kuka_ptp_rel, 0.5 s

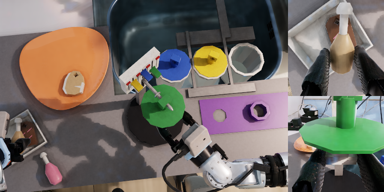R joints -33 -58 66 -41 46 -7 -51, 282 -35 148, 90 44 0, 44 -90 0, 38. L joints -61 71 -43 31 -37 67 -51, 325 310 72, 33 -16 -93, -30 -95 6, 30. Camera 163 45 803, 25 -7 -97, -28 -96 0

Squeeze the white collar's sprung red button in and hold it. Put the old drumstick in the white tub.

R: GRIP(20.1)
L: PTP_REL {A1 -1.01, A2 -6.28, A3 -2.87, A4 11.67, A5 4.60, A6 -5.94, A7 -1.33}
L: GRIP(21.7)
